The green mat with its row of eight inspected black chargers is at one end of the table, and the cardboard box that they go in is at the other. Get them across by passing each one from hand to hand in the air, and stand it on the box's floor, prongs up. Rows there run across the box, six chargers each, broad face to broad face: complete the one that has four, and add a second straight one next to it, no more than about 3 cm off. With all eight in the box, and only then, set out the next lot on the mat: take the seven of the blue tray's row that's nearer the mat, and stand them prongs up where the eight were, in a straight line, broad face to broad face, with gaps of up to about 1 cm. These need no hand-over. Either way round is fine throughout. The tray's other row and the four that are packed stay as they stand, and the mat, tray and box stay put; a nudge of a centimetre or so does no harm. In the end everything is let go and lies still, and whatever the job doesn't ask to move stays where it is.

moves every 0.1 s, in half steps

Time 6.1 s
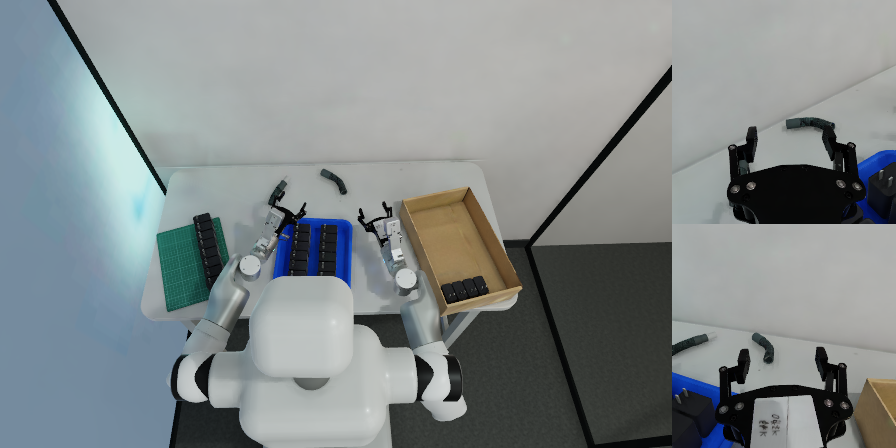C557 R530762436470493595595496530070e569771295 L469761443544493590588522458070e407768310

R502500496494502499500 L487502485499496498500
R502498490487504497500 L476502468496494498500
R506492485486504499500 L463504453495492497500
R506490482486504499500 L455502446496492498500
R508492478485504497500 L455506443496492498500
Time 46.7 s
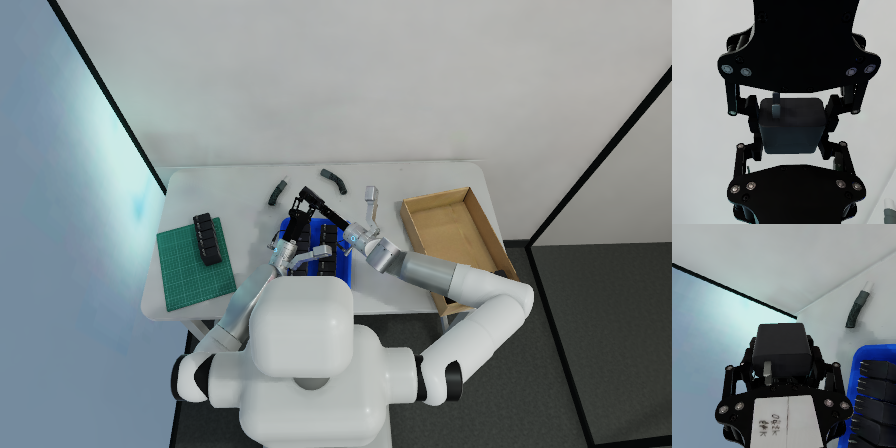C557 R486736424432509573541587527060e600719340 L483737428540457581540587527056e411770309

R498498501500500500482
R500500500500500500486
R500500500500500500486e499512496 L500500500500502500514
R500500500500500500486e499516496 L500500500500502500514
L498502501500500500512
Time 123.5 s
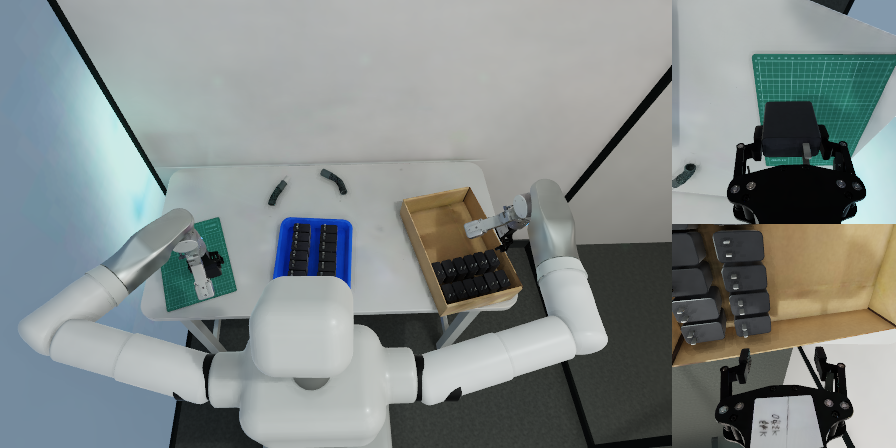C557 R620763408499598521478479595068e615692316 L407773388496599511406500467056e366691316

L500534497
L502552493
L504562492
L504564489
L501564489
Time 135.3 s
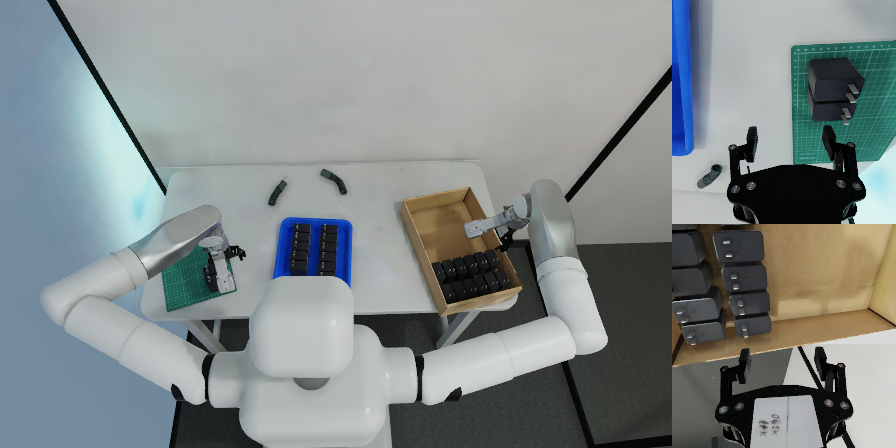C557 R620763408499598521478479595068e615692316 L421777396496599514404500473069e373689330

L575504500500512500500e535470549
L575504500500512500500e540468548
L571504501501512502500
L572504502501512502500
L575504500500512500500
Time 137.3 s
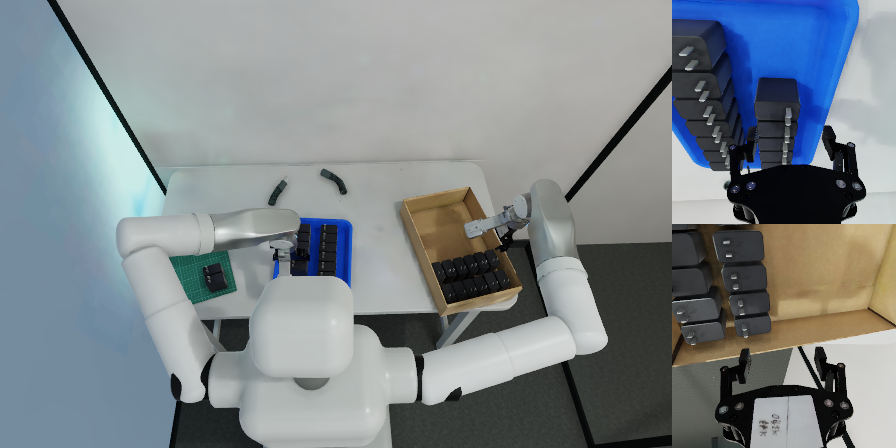C557 R620763408499598521478479595068e615692316 L468779397500599516400500502069e403678357

L517500499500508500500
L517500499500508500500
L514500501
L508500501
L504500499
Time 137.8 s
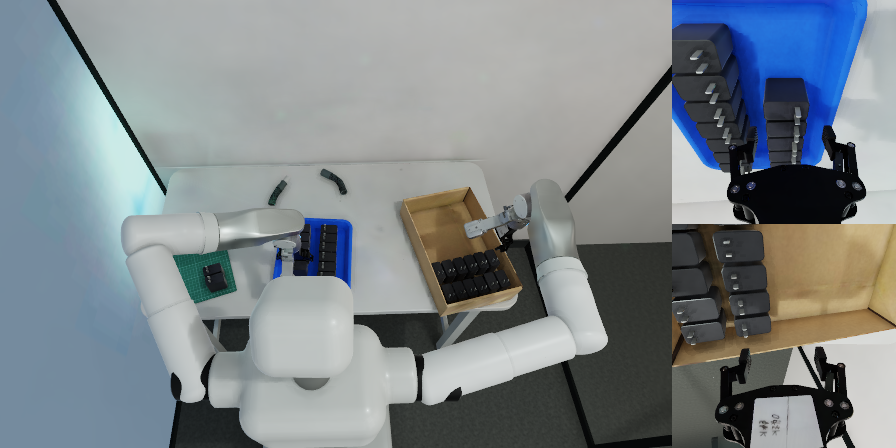C557 R620763408499598521478479595068e615692316 L470779397500599516400499506069e405678358

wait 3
L503520503503502497500
L502538506506502498500
L497554500
L499558498501500502500
L497550500
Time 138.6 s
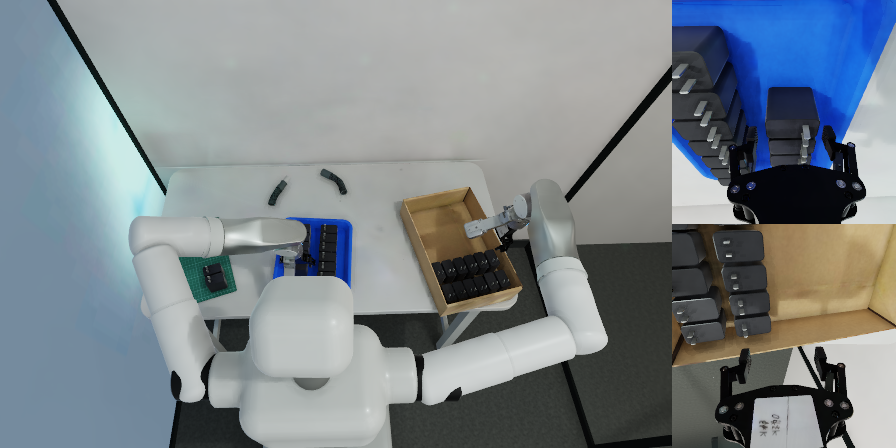C557 R620763408499598521478479595068e615692316 L472789398502598520400500507070e407683360

L496540498
L494522499498500501473
L496510498498500501473
L498502501500500500481e494510499
L498502501500500500487e494510499
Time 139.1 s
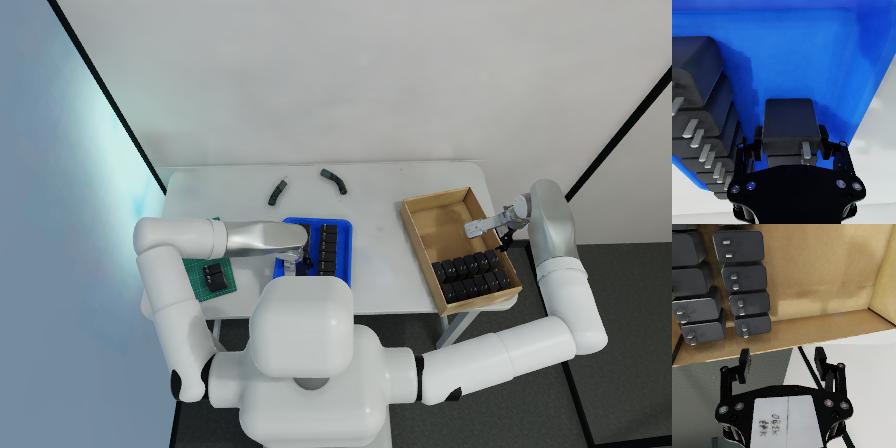C557 R620763408499598521478479595068e615692316 L471793398501598520400500507056e407685361

L499482498500498500487
L497460497500498500487
L497426500
L493406501503498500490
L471418506503496500490
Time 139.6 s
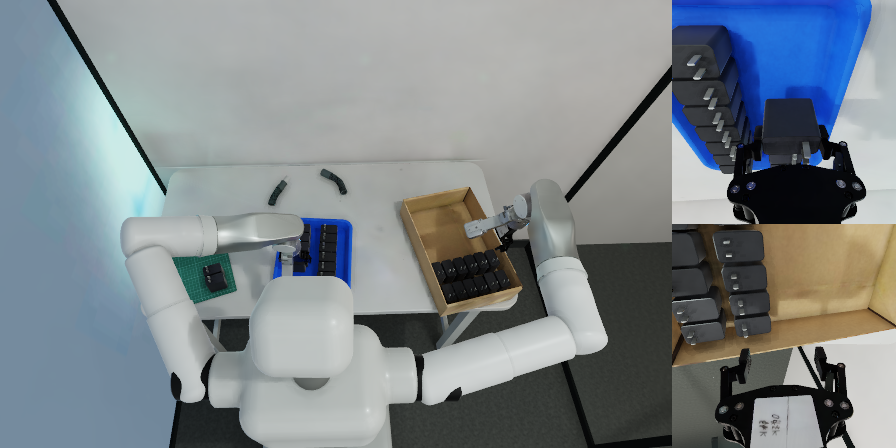C557 R620763408499598521478479595068e615692316 L470779397501598519400500506056e403680357

L451440507502496499490
L437464509502492499490
L431480508501490502490
L427492506500490503490
L427498509500490500490
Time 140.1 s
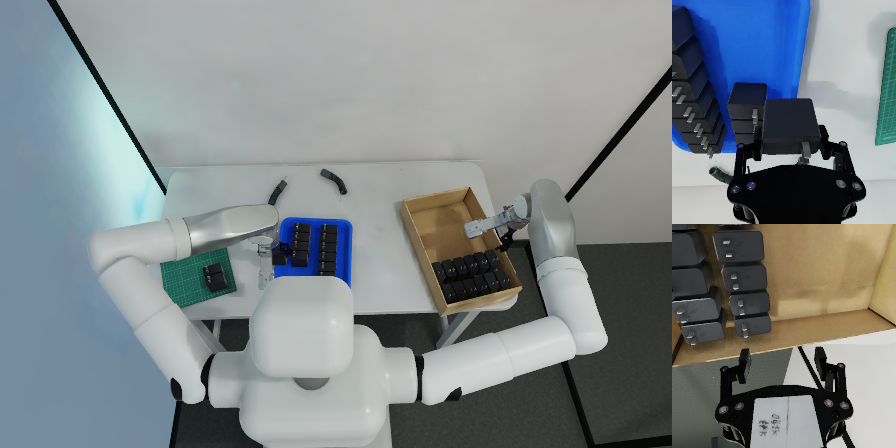C557 R620763408499598521478479595068e615692316 L456772398500598519400500500056e393676349

L427500509500488500490
L428502508500488500490
L428500508500490500490
L428502508500490500490
L430500509500488500490
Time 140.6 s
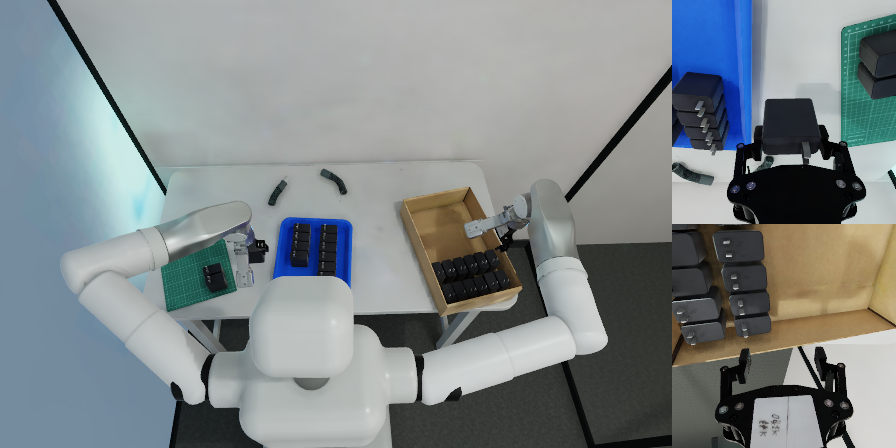C557 R620763408499598521478479595068e615692316 L437772400498598519400500491056e382679339

L430500509500488500490
L428500511500490500490
L427502509500490500490
L427502509500488500490e469530466
L428500508500488500490e470532468
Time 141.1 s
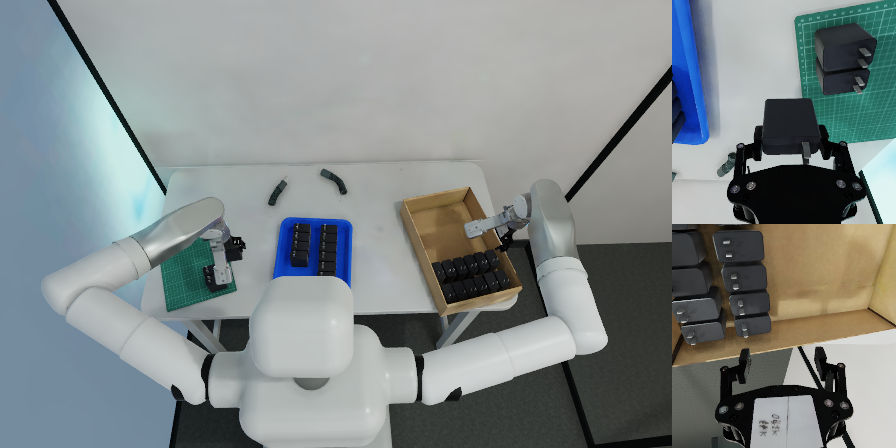C557 R620763408499598521478479595068e615692316 L419773402496598519402500482056e375683332

L434500508499488498490
L442500509500490500490
L455500506500492500490
L464502504500492500490
L467500504500492500490
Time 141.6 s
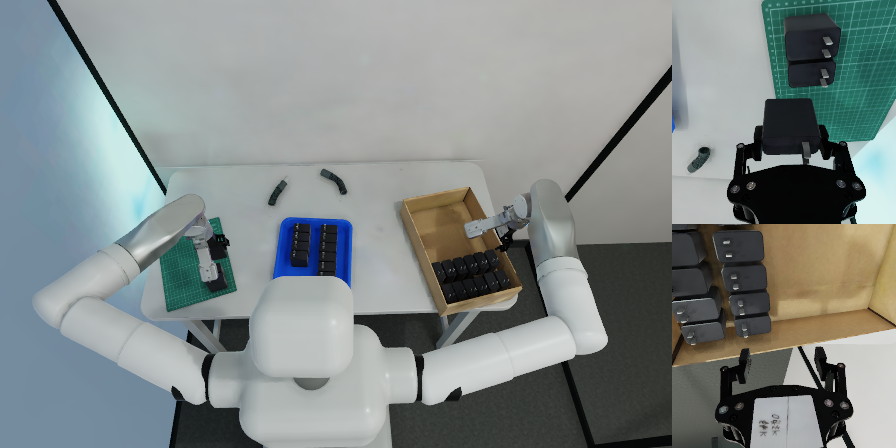C557 R620763408499598521478479595068e615692316 L408773404495598518403500475056e371687327

L473500502
L477500504500494500490
L480500504500492500490
L481500503500492500490
L482500500500492500490e494510492
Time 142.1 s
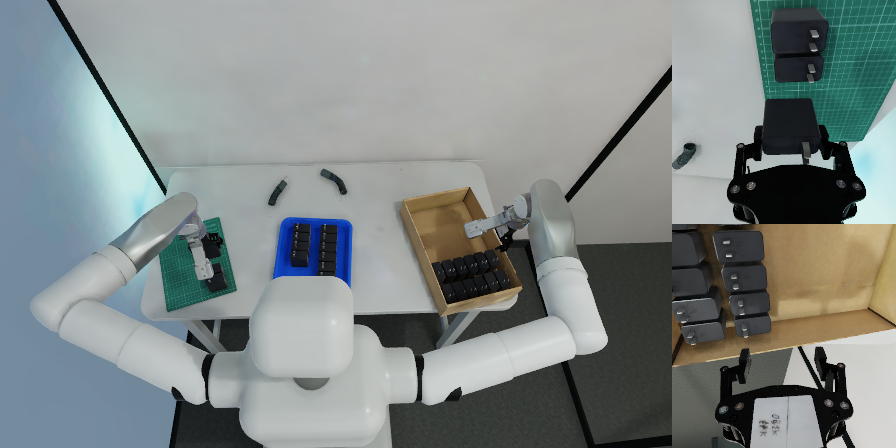C557 R620763408499598521478479595068e615692316 L404773405495598518404500471056e371687326

L482500500500492500490
L484500503500492500490
L487500503
L493500501
hold
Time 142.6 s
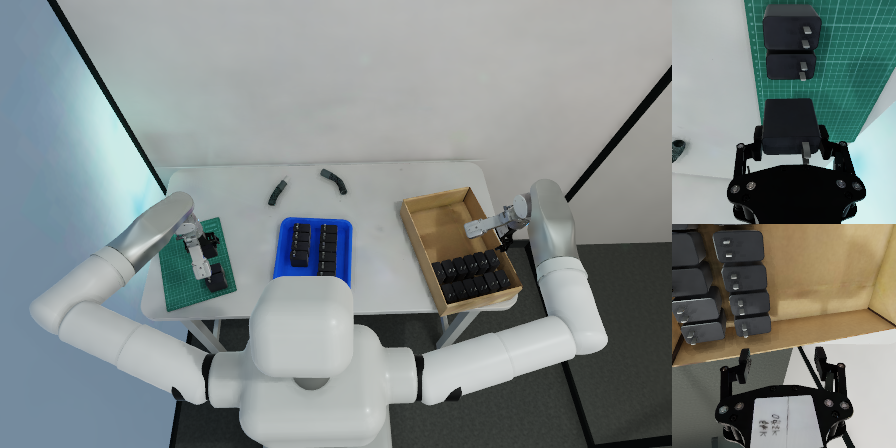C557 R620763408499598521478479595068e615692316 L401773405494598517406500467056e370688325

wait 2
L497516500
L499532498
L502550496
L502560493
L501564492
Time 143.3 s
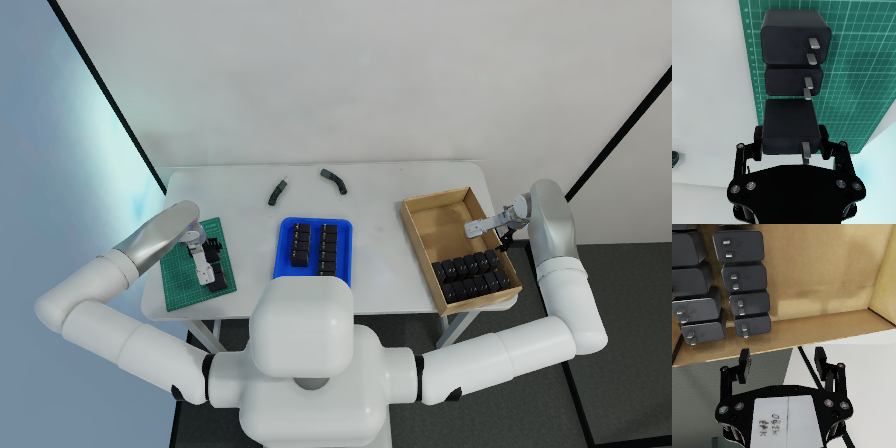C557 R620763408499598521478479595068e615692316 L401783405494598518406500466056e370691327

L499564490
L501548492e498528504
L499536493e497526503
L502518499500500500514
L500506500500500500514
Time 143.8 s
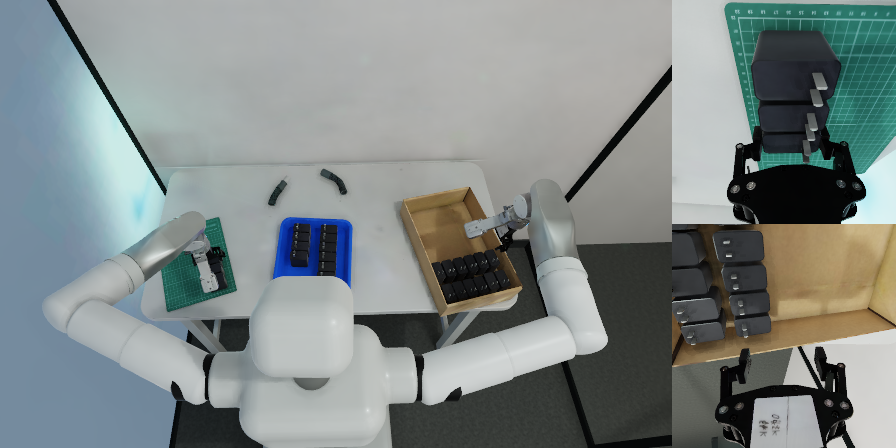C557 R620764408499598521478479595068e615692316 L401792403493598517406499467062e370695328

L501500502502500499512
hold
L500478500
L501454502
L514430504
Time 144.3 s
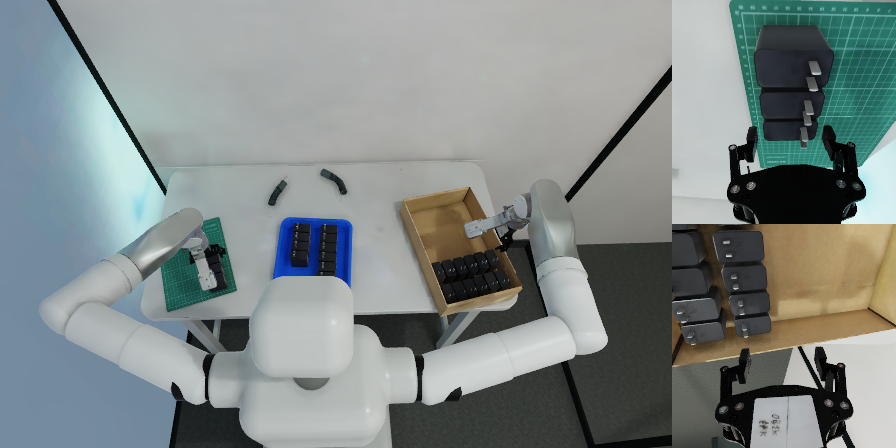C557 R620764408499598521478479595068e615692316 L401786403493598517406500466069e370694327

L527420504
L549442506502506499500
L563468507503508500500
L571490503501510502500
L573496504500512500500
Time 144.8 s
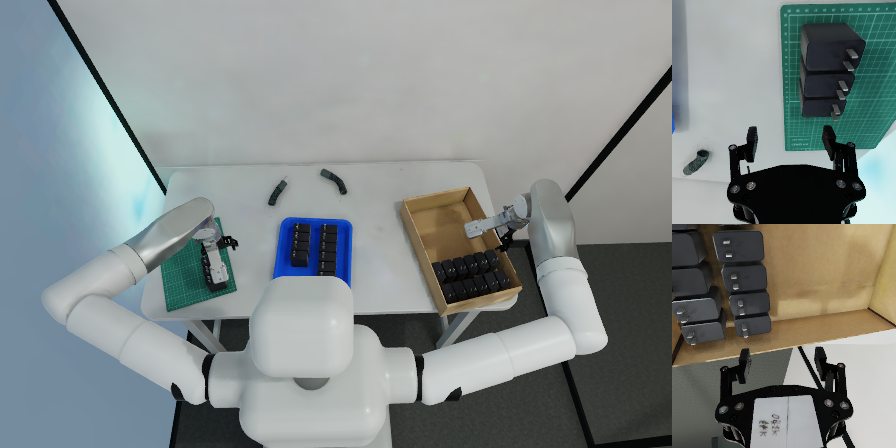C557 R620764408499598521478479595068e615692316 L415776404494598518404500471069e373690331

L574502501500512500500
L572504499500510500500
L574504498500510500500e536474543
L574504501500512500500e542470543
L569504502500512503500
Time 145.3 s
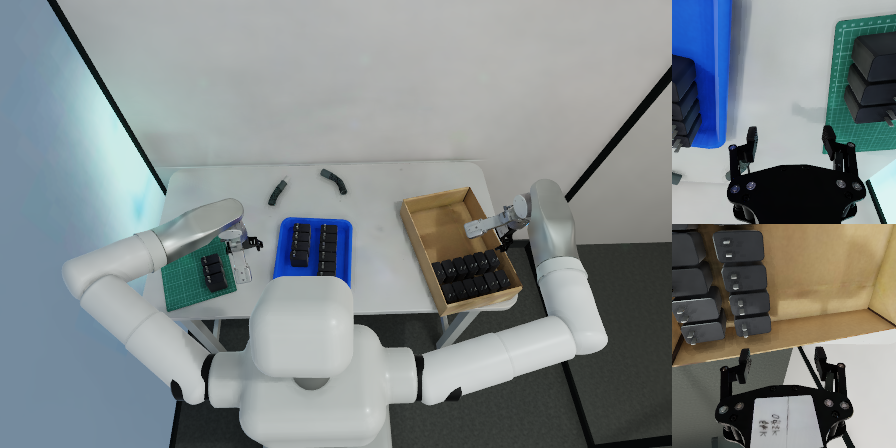C557 R620764408499598521478479595068e615692316 L433777404496598519402500480069e381685341

L569506502500510500500
L569506502500510500500
L571504503500510500500
L572504502500510500500
L572504502500510500500e554484536
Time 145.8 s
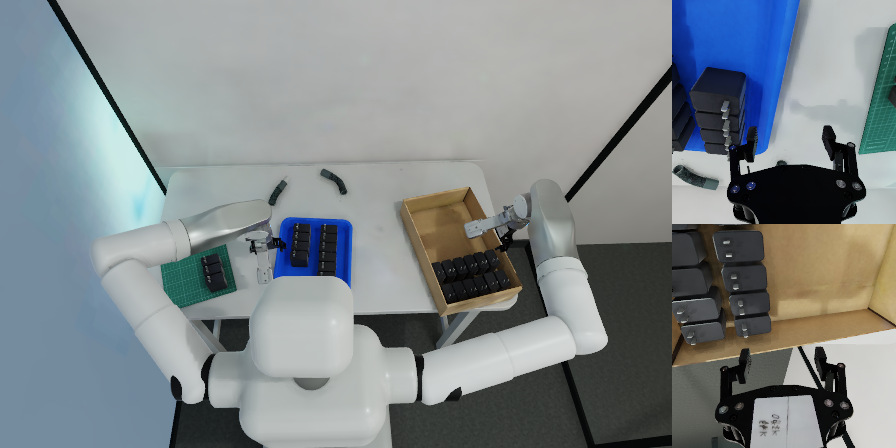C557 R620764408499598521478479595068e615692316 L451778405498598519401500488069e391684351

L569504502500510500500e554482533
L558504504501510502500
L541504502501506502500
L535502502500506500500
L533502501500506500500
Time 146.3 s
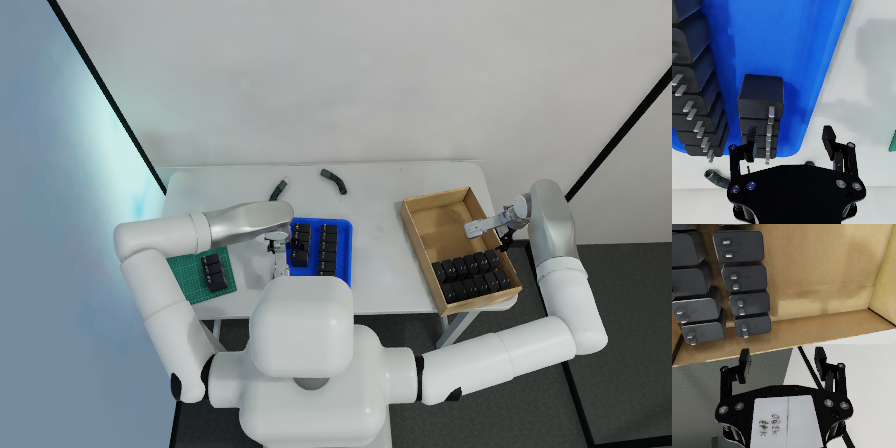C557 R620764408499598521478479595068e615692316 L464779405499598520400500495069e401682357

L528502500500506500500
L524502501500508500500e522488508
L520500502500508500500e519486505
L510500502
L511502501500504500500
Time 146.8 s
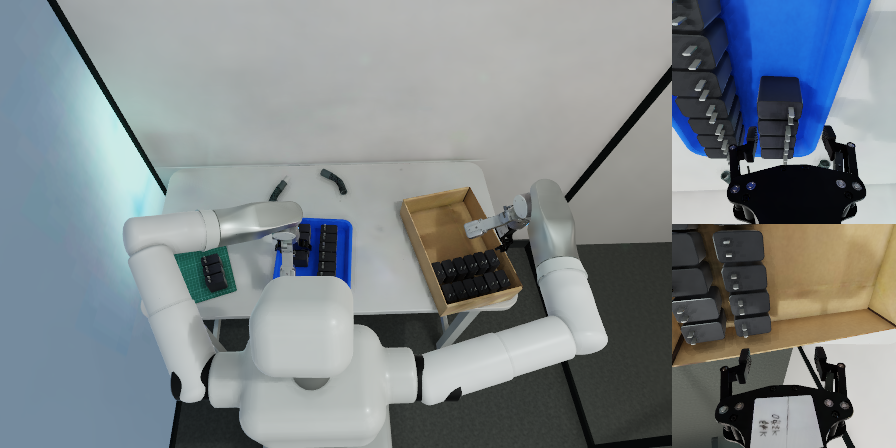C557 R620764408499598521478479595068e615692316 L469779405500598520400500501069e406680359

L514502501500506500500
L514502501500508500500
L511502501
L506500501
hold
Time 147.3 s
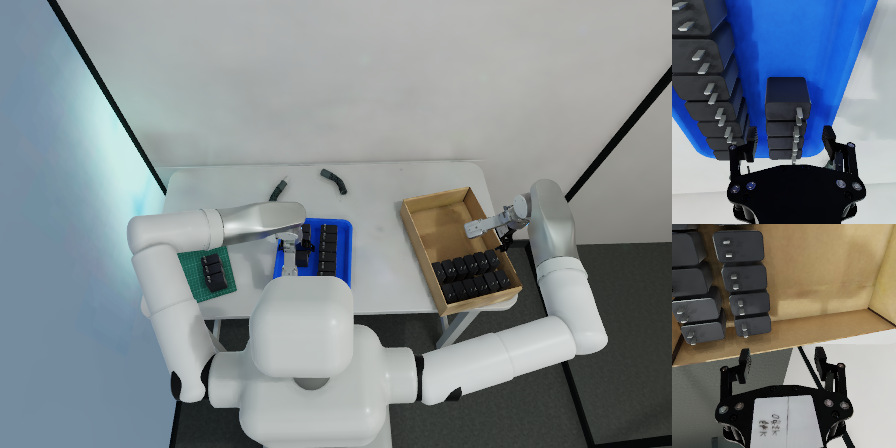C557 R620764408499598521478479595068e615692316 L471780405500598520400500504069e407680359

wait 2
L501518504504502499500
L501536507507502499500
L497554500
L497558497
L496550498
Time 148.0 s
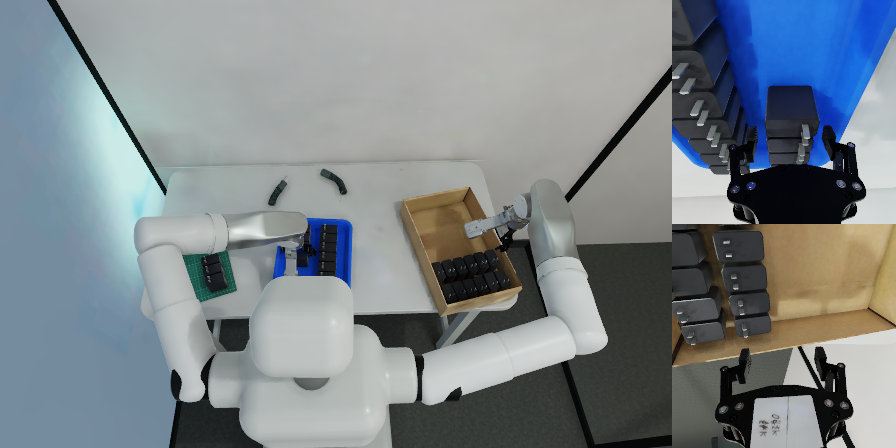C557 R620764408499598521478479595068e615692316 L472788407502597523400500506070e408685361

L496542498
L497524500500500500473
L496510498500500500473
L497502500500500500481
L497502500500500500487
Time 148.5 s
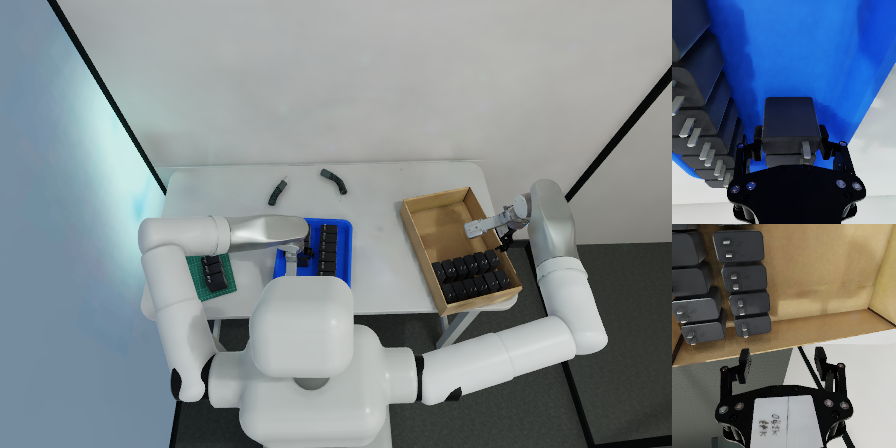C557 R620764408499598521478479595068e615692316 L472793407502597523400500506056e409687362

L497480497500498500487
L496458495500498500487
L494422499
L492402499500498500490
L470416504503496500490
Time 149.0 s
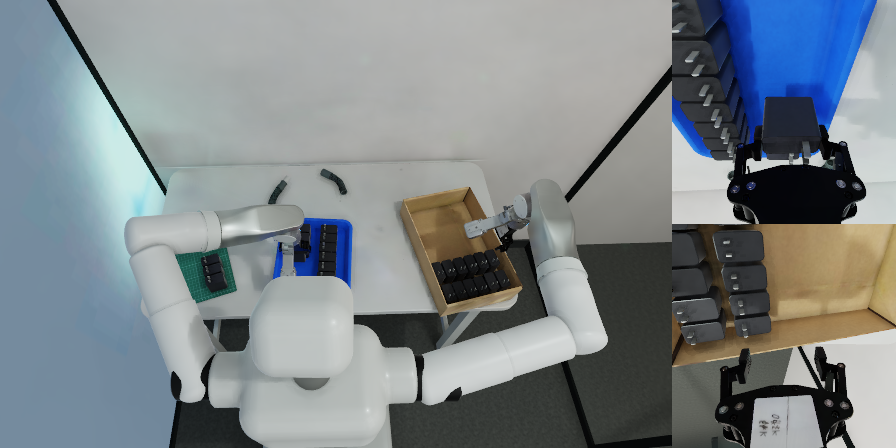C557 R620764408499598521478479595068e615692316 L470780405501598522400500504056e406681359

L450442508503496500490
L434468505500492500490
L428484508500490500490
L424494506500490500490
L425498508500490500490
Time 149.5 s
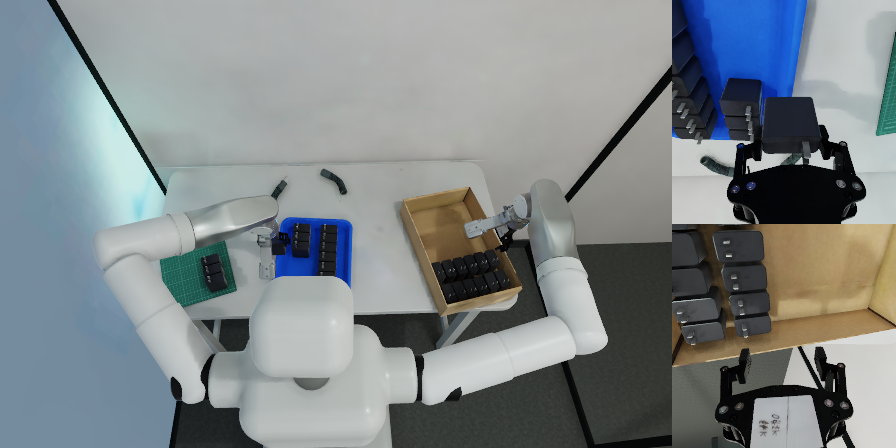C557 R620764408499598521478479595068e615692316 L453772407499597523400500497056e393678350

L427500506500490500490
L428500508500490500490
L429500505500492500490
L428500508500490500490
L427502509500490500490
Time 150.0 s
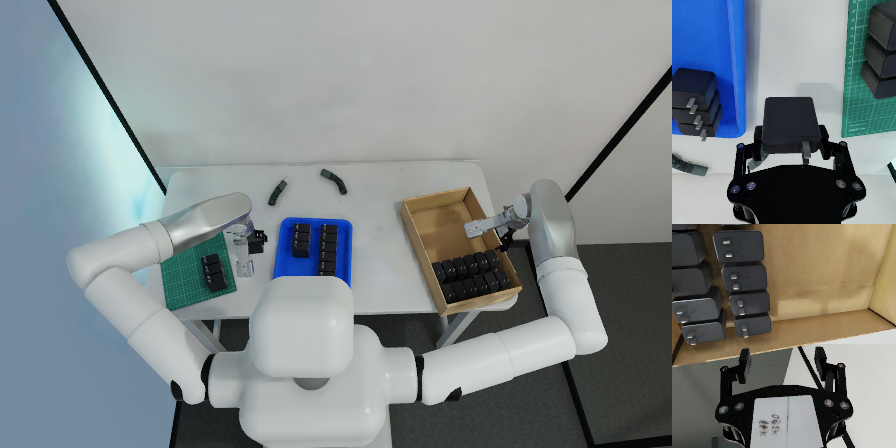C557 R620764408499598521478479595068e615692316 L435772409498597523401500489056e384680342

L427500509500490500490
L425500508500490500490e463526468
L427500509500490500490e466530469
L428502508499488498490
L430500509500490500490
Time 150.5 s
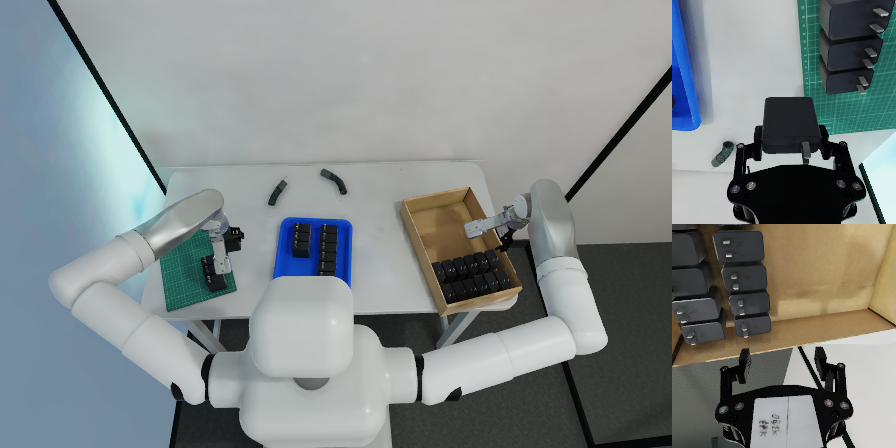C557 R620764408499598521478479595068e615692316 L417773411496598522402500481056e377684335

L431500508500490500490
L440500506502490499490
L454500507502492499490
L464500504500494500490
L467500504500494500490
